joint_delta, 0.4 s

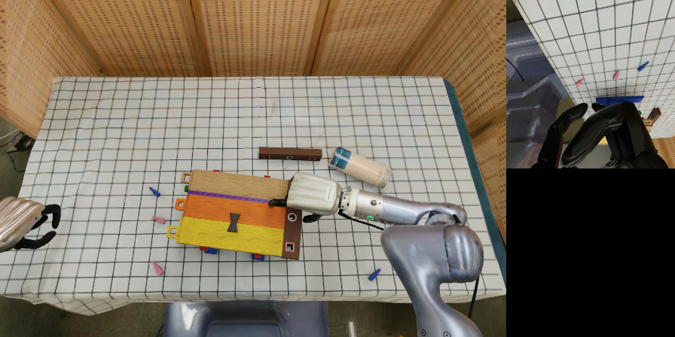R joints 75 -91 -63 -57 -71 105 26, 372 -112 164, -40 38 -83, 29 92 28, 79, tips -28 85 126, -38 149 137, -40 85 90, -52 87 72, -66 87 59. L joints -52 -50 48 -99 76 82 -16, 319 406 203, -7 -49 -87, 99 -17 1, 6, tips 13 99 102, 38 109 132, 33 85 81, 45 87 64, 61 89 53. Camera 204 -32 850, 37 1 -93, 1 -100 -1

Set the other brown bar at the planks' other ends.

R533533490449489517496506t500500500 L500500500500500500500498t500500501i500501500r500500500
